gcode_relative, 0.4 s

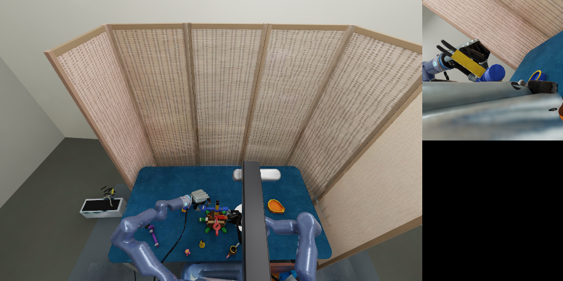R 415 7 191, 40 91 14, 56 -12 -82, 1, tips -28 96 121, -28 118 126, -28 83 92, -42 84 79, -72 97 93. L 421 150 219, -41 -21 -89, 65 -75 -12, 37, tips 18 79 125, 15 137 128, 15 85 84, 29 85 71, 58 99 87. Camera -56 73 1302, 70 4 -72, 5 -100 0

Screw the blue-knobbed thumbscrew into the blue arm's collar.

T1 G91 G1 X-0.4 Y2.1 Z-0.5 A0.0 B0.0 C0.0 S0.0
T2 G91 G1 X0.0 Y0.0 Z0.0 A0.0 B0.0 C0.0 S0.0
